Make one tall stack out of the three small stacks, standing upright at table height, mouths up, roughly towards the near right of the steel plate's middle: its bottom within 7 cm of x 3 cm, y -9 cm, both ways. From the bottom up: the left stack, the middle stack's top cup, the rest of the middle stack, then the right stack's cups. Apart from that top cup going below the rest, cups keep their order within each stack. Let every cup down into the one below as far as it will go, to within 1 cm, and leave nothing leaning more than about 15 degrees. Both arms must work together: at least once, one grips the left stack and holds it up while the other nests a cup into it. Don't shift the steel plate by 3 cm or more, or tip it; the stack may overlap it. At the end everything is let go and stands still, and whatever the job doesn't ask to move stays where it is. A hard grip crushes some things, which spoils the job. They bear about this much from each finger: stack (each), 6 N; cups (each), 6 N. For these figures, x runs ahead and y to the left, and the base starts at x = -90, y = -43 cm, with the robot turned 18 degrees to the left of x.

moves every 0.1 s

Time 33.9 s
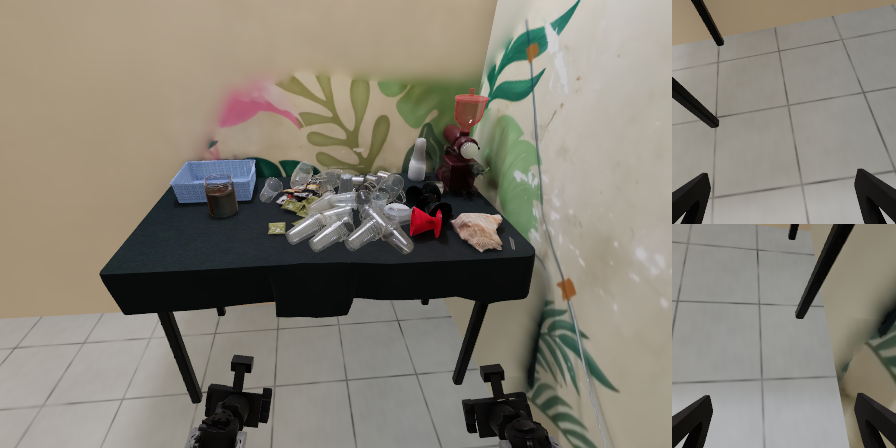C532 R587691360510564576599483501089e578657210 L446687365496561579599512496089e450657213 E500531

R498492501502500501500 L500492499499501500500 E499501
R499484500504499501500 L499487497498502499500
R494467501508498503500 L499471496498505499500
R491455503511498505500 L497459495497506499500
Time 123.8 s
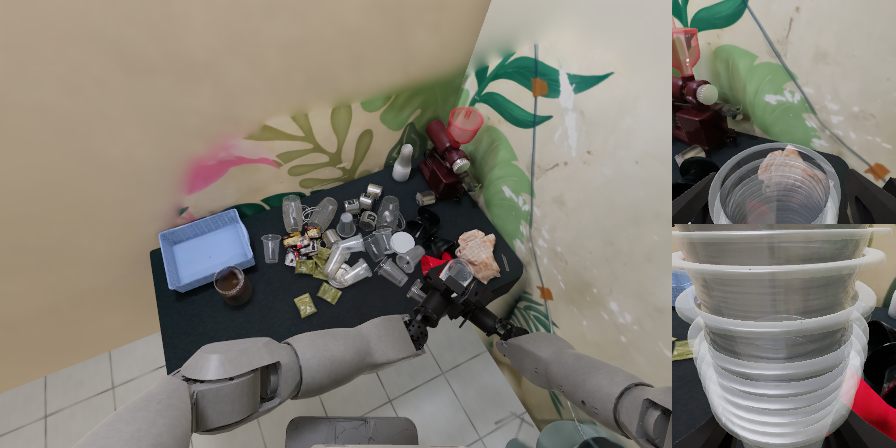C559 R578727333430509571571503570053e626632234 L583695333568503573573504431077e457640257 E500558

L484499483
Re496504492 L474501477
Re495505490 L465504476
R500501496 L461505480499499502500
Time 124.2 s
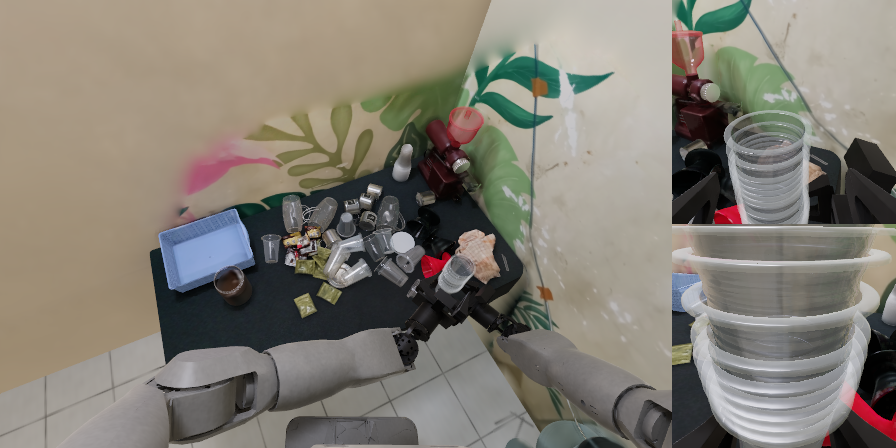C559 R579726335431508571572502570053e625633233 L574695324569502573573503431077e448640254 E500558

R497504492 L469504487
L468503492498499502500e471498487
R502496505 L464502494e468497487
R502496505e493505491 L464501492
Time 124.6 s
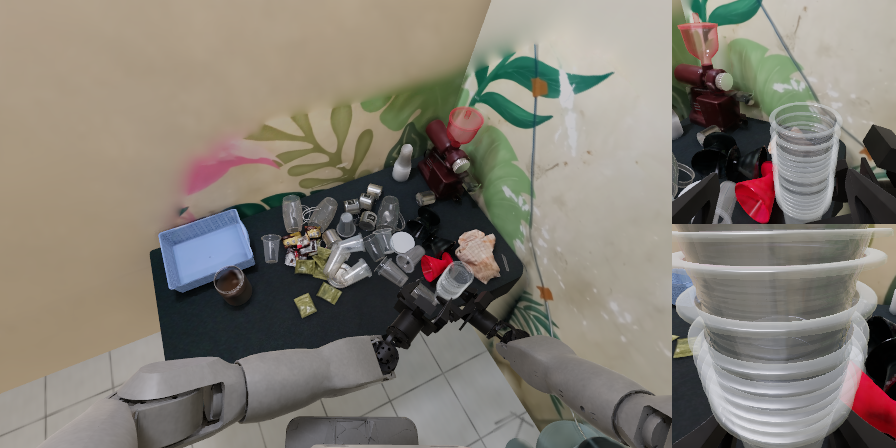C559 R578727333430510571571503570053e624633231 L563695321568504573573502432077e436640250 E500558

R499497503e492506489 L460505493498500502500
R497500499500502500500 L458506495497500502500
R492506490 L459504494
R491500499500504500500 L459504494498499502500
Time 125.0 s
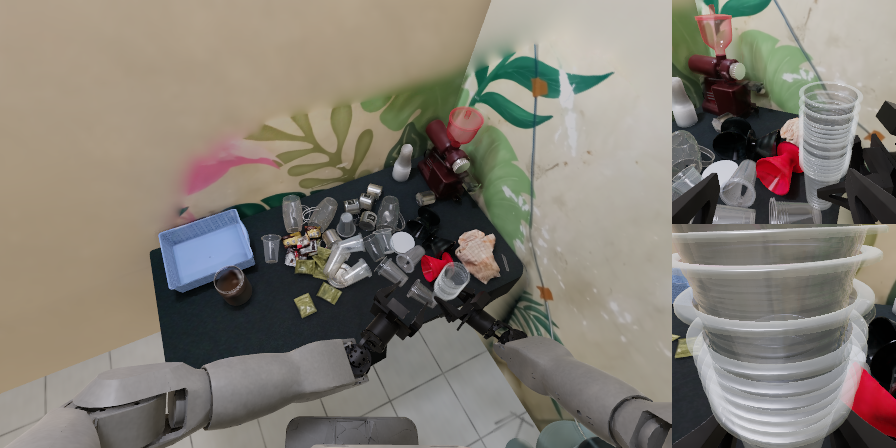C559 R577728332431510572572503569053e623635229 L548697319568507573573502432077e424636248 E500558

R490495508500509500500e492506486 L459504493498499502500
R485493509501508500500e490507484 L461503493498500502500
R478495507501510501500 L459504494
R473500503499511500500 L458503495498499501500
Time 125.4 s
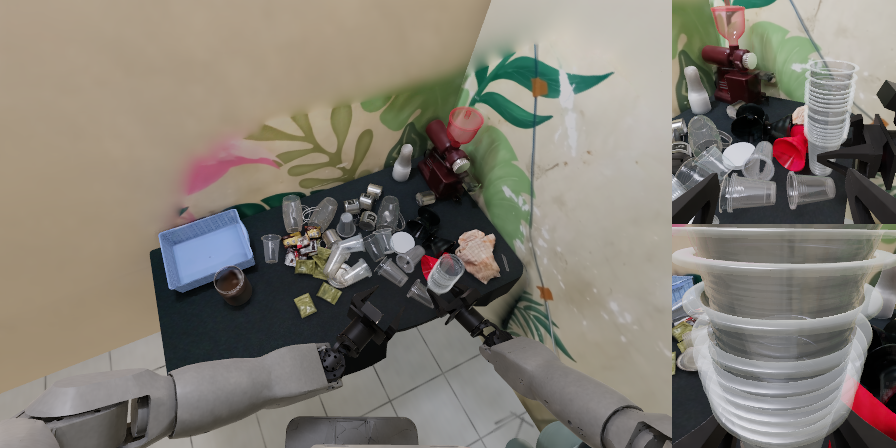C559 R571727336443510582582502557053e620637225 L534698317568510573573502432077e413632245 E500558

R472499504499512500500 L459503495497499501500
R472495507500512500500 L460503494497500502500
R474495510501513500500 L460503494
R475494510501512500500e473512488 L460503494498499502500e475486486
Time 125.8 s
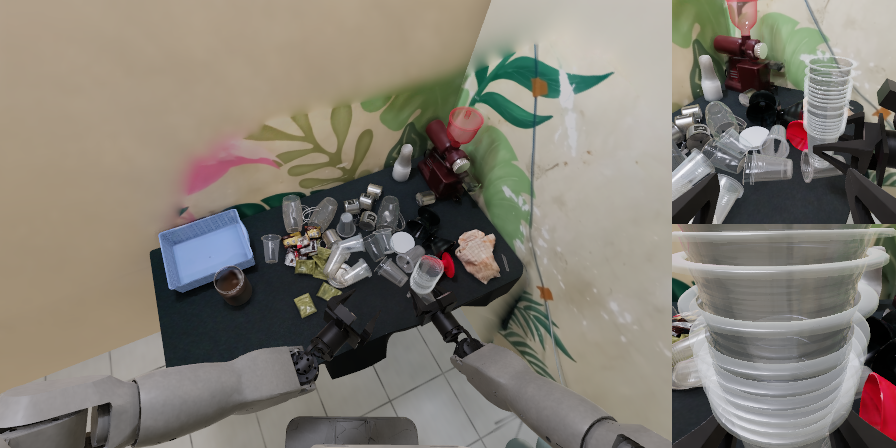C559 R560728337458511590591503542053e613641222 L520699315568513572573501432077e403627242 E500558

R474495510500513500500e468513488 L459504494498499502500
R471496509500515500500 L460503492498499501500
R474497506500512500500 L466503495498500501500
R472495509501513500500 L474501497
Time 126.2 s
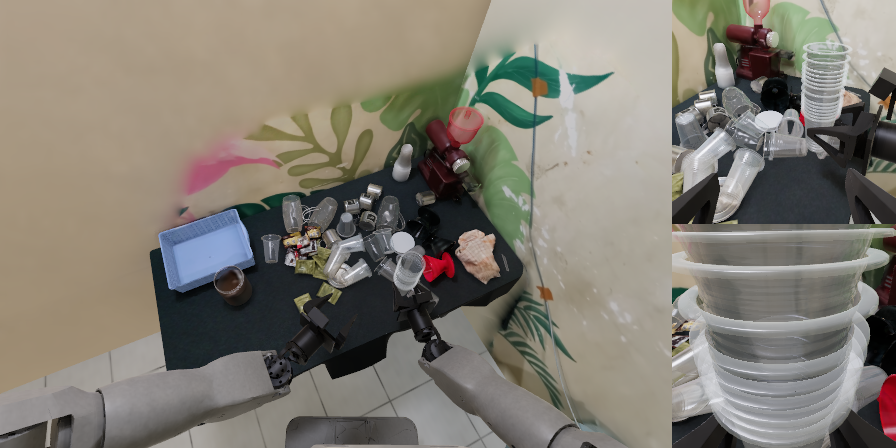C559 R548728339476512596597503524053e601646219 L506701313567516572573500432077e395622238 E500558

R471495512501516500500 L480500497499500501500
R481496511500512500500 L487499498
R477498510500510500500 L495499498
R483500513500514499500 L499499498
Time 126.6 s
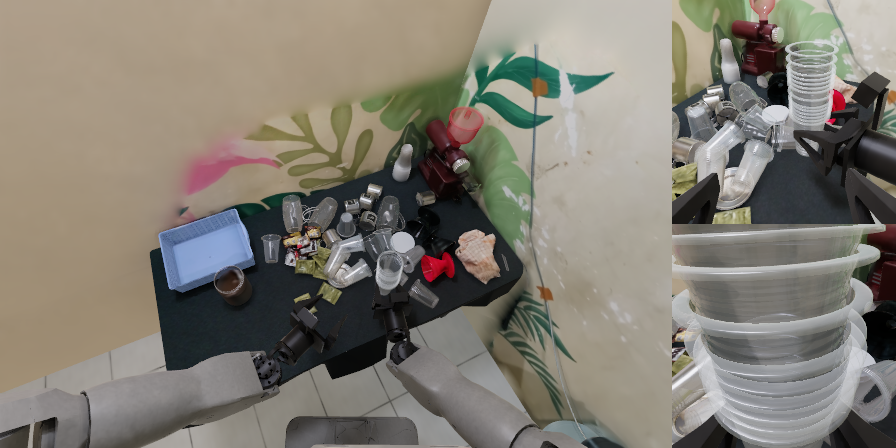C559 R538729340493513599600503507053e588649220 L501702313567517573574500432077e392620237 E500558

R493502512500511499500 L500498498
R489503514501505500500 L500498499
R498508516502505499500
R509511514500506498500
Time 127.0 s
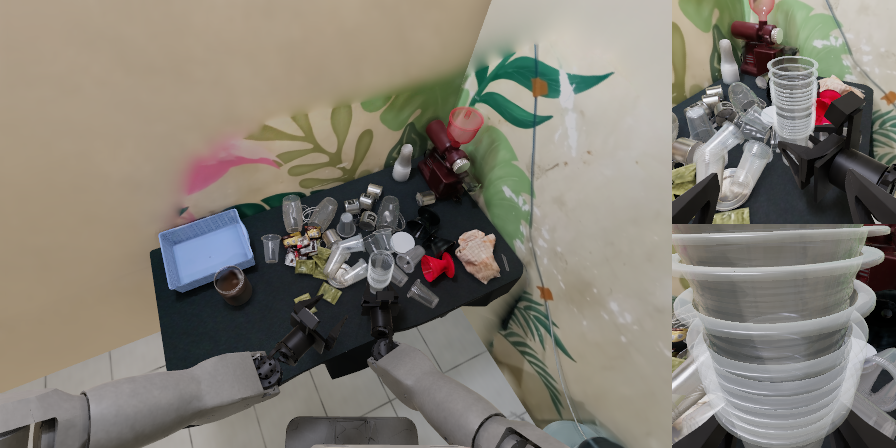C559 R533733343501513599600503499053e577650225 L502701313567517572574500432077e392620237 E500558

R507507512500504499500
R506506511
R507508510
R506506509501503500500
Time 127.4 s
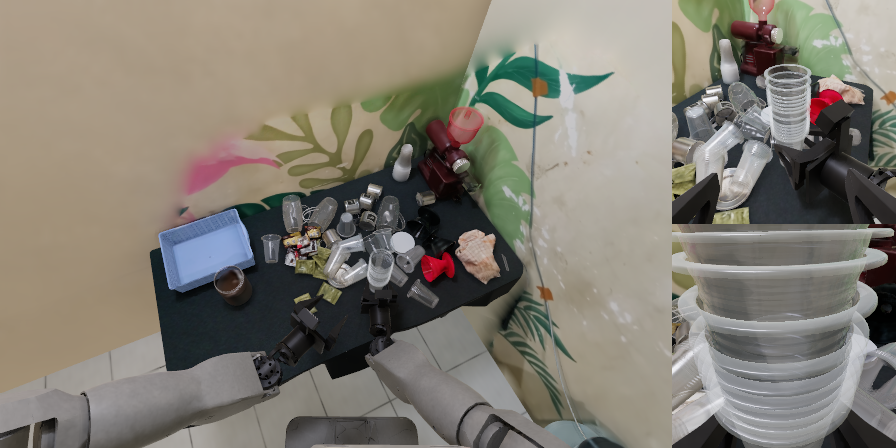C559 R533737345502513599600502497053e571649229 L502701313567517572574500432077e392620236 E500558

R506504508
R505502507 Le500501495
R505502506 Le501501495
R507504506
